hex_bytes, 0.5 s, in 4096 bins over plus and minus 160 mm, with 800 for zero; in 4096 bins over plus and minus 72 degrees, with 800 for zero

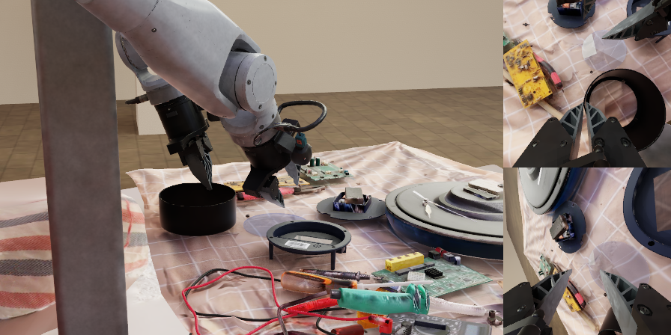R 58 378 1116, 32 82 48, -47 57 -67, 45. L -77 385 1173, 34 94 -3, -23 5 -97, 4. Camera 431, 0 29 96, 100 0 0

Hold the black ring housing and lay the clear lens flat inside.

80180D83880080080073979A7597DF7FF7FD7FDFFF
